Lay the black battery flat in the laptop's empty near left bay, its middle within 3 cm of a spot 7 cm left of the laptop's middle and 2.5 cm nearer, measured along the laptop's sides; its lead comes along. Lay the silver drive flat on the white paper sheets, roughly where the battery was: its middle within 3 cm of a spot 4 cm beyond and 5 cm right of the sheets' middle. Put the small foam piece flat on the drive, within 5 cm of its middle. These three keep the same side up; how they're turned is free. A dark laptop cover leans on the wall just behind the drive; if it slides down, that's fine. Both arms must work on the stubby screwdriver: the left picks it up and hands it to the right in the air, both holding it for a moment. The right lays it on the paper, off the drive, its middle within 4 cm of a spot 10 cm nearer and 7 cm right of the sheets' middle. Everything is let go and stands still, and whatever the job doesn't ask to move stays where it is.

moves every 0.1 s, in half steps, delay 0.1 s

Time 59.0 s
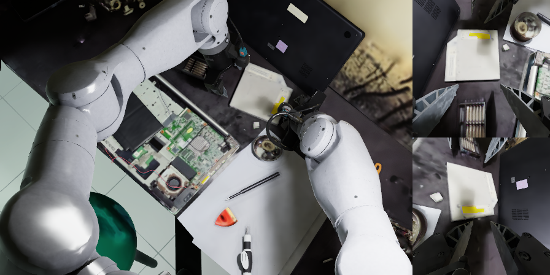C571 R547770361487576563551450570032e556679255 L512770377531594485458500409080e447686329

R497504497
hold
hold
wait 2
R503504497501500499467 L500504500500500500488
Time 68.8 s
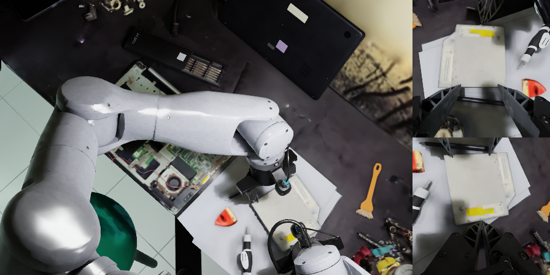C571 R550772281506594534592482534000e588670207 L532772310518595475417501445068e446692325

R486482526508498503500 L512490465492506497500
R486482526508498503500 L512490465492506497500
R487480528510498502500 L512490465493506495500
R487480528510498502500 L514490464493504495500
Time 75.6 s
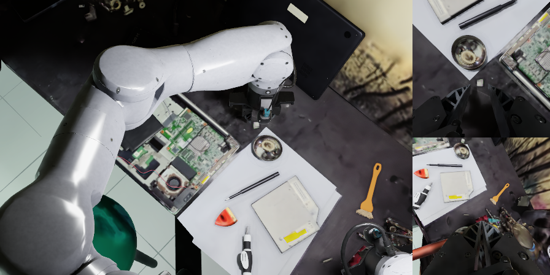C571 R574736275505594534592482535000e588639185 L527771353501598482400500496033e464677331

L500512497501494501500
L502512496500494500500
L500512497500494500500
L502512496
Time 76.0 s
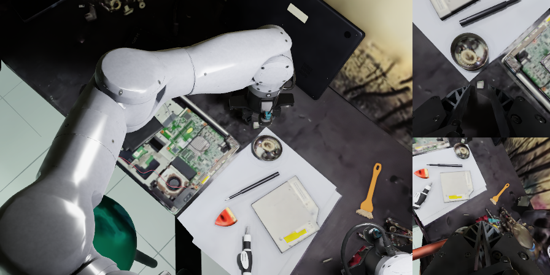C571 R574736275505594534592482535000e588639185 L527774352501598483400500492033e464678330

L500512497
L500512500
L500512500
L500508500
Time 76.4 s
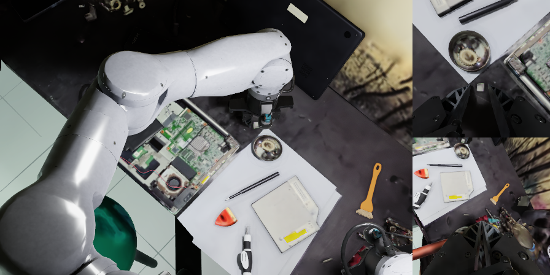C571 R574736275505594534592482535000e588639185 L528776352501598483400500492033e465679330

L499506499
L500506500
L500500500
hold
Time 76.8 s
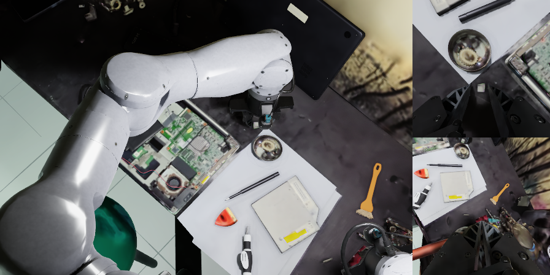C571 R574736275505594534592482535000e588639185 L528776352501598483400500492031e466679329

L499498499
hold
hold
L497500503
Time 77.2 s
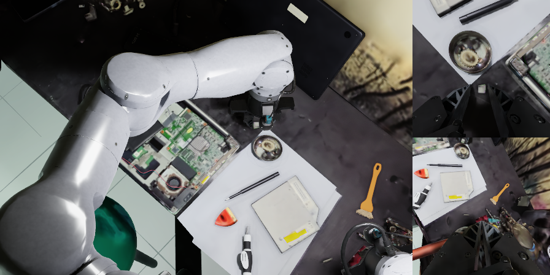C571 R574736275505594534592482535000e588639185 L528776352501598483400500492031e466679329

L497500503
hold
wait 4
L500500500500500500477
L500500500500500500477
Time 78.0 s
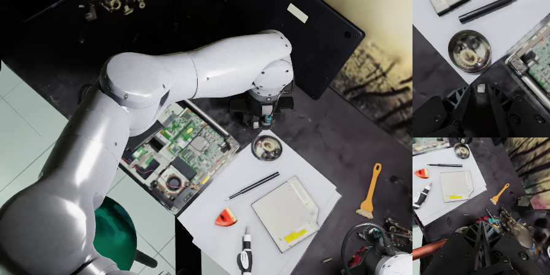C571 R574736275505594534592482535000e588639185 L528776352501598483400500492022e466679329

L500500500500500500487
hold
hold
hold
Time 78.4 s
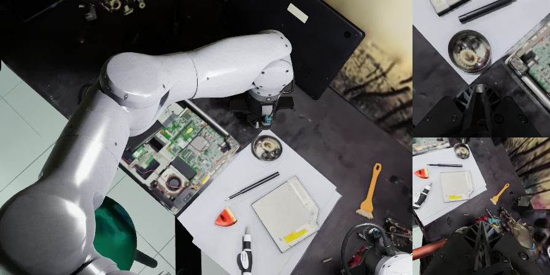C571 R574736275505594534592482535000e588639185 L528776352501598483400500492011e465679330

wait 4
R500500500500500500540 L500474500
R500500500500500500540 L501450499
R500500500500500500540 L511438482
R500500500500500500540 L518442463
R500500500500500500539e499482511 L520444450
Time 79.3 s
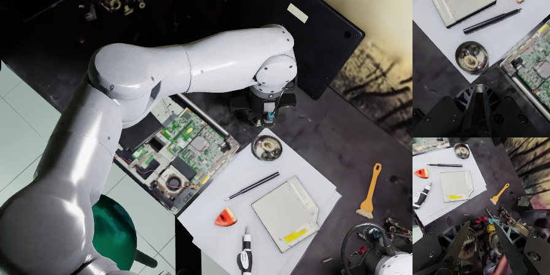C571 R574736275505594534592482535058e588639186 L528766348500598483400499491011e462675332

R500500500500500500524e498480513 L515464471
R503498500500500497508 L515484463
L518496444e505486503
R496502498 L524498425e510486502
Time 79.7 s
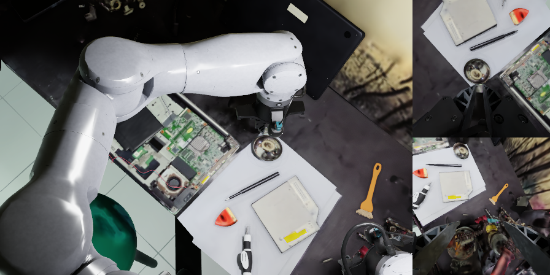C571 R574736275506594534592481535081e587637187 L531762339501598482400500490011e460673333

L517498453
Re498482513 L520498447
Re498480513 L522500438
L527502422
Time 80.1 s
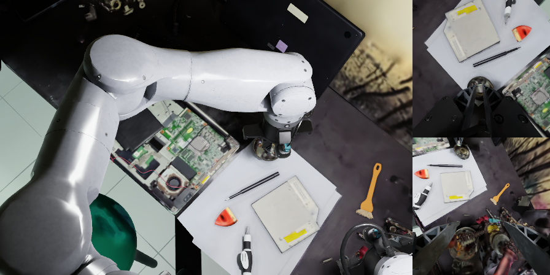C571 R574736275506594534592482535081e587636187 L535762328501599483400500490011e462672333

L518502444
L519502443e520494496
L522504435e526494496
L524502431
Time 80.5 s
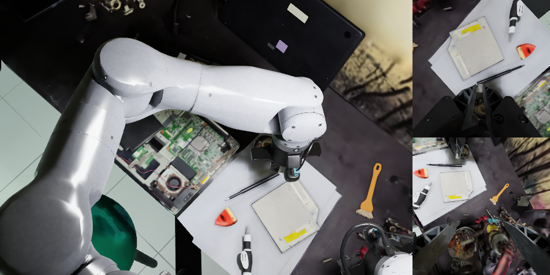C571 R574736275506594534592482535081e587635188 L539763316501598483400499490011e465673332

L517500447
Re498486510 L514512458
Re498486510 L511522467
L509524471
